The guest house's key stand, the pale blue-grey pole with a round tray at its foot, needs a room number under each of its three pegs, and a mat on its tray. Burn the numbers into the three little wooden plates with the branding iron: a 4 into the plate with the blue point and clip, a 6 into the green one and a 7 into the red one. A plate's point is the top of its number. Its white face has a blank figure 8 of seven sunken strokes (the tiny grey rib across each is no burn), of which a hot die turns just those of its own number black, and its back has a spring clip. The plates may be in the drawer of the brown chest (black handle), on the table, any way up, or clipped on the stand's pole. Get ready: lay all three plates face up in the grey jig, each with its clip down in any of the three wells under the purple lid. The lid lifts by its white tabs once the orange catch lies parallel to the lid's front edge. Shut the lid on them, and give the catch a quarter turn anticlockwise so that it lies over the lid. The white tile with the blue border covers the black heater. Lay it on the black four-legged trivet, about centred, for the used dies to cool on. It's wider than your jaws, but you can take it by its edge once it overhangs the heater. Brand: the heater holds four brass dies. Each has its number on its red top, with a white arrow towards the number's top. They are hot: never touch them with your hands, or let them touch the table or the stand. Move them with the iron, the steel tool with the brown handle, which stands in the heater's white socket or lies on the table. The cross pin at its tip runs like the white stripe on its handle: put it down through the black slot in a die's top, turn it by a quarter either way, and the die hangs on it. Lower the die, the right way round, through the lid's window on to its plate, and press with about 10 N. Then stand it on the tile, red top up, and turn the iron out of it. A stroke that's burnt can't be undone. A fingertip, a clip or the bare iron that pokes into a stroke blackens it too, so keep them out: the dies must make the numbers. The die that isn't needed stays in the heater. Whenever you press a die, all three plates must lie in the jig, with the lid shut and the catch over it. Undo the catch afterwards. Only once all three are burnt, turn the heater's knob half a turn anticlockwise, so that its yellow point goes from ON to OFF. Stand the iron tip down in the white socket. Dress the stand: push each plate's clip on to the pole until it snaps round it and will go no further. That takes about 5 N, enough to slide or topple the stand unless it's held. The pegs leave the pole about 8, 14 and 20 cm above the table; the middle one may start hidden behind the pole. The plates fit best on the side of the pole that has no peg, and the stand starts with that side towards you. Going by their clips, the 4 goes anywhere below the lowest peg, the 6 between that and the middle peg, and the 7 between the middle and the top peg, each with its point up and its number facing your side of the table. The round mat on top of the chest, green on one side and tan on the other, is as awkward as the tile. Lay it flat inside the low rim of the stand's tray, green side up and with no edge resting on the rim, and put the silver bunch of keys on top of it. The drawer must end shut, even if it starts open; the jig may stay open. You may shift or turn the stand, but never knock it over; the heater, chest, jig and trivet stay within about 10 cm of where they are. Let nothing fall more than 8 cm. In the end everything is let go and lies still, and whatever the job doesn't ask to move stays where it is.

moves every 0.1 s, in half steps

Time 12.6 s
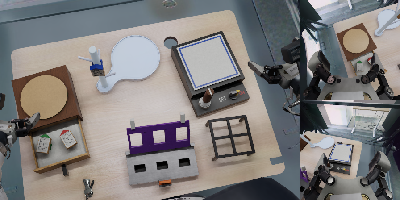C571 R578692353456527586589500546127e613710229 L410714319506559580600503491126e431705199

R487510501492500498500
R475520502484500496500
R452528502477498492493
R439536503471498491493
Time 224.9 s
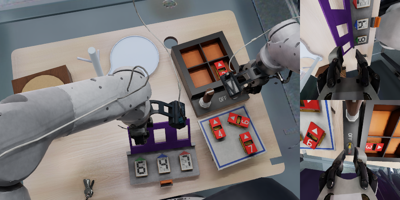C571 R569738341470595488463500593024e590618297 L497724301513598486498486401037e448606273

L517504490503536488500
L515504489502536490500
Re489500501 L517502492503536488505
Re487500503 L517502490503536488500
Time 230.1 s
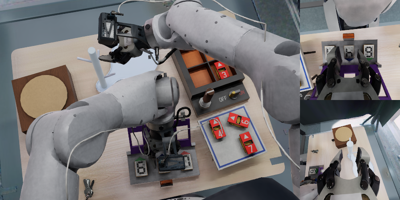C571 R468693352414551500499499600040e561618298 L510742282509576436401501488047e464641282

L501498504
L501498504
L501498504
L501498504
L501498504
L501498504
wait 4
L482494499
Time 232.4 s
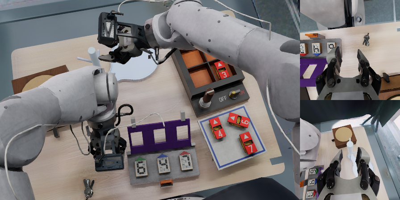C571 R468693352414551500499499600040e563619298 L473733281509576436401502488047e441624278

Re511506505 L426484498
Re513508505 L429484496
L427482496
L429484496
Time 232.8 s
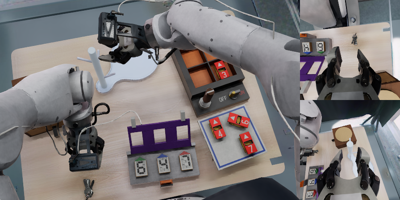C571 R468693352414551500499499600040e565620299 L457729281509576436401501488047e434620275

L431484497e488478489
L429482496e492478490
L424482497
L427484496
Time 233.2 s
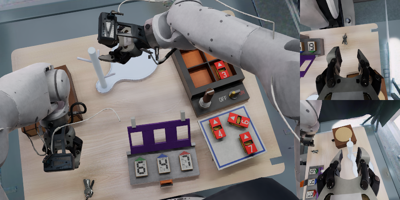C571 R468693352414551500499499600040e565620299 L443726280509576436401502488047e431616273

L435486498
L449488499
R494504500e507512506 L473494501e506492500
R485508500e502516507 L492498500e517494504
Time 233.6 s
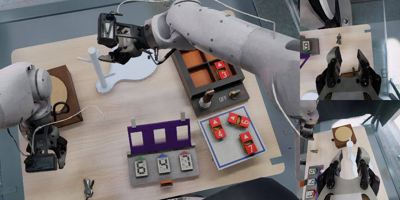C571 R468694352414551500499499600040e565621299 L435724280510576436401502487047e428615271

R477510500 L496500501
R475512500
R476512496
R482508497
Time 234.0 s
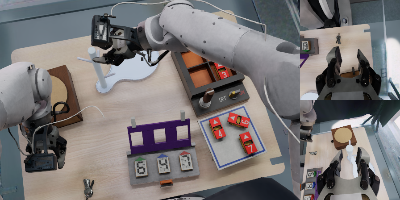C571 R463696352414551500499499600040e563624300 L434724280509576436401501488047e429615271

R486506498
R485506500
R484508498 Le515496506
R484508498 Le517496506
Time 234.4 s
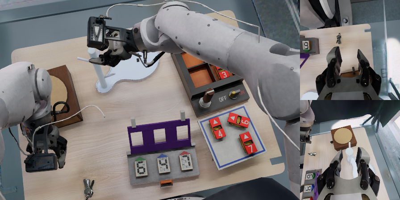C571 R461698352414551500499499600040e561626301 L435724280509576436401502487047e431614272

R486506498 L496498499
R492502500500500502460
R496500499500500502460
R498500500500500500473
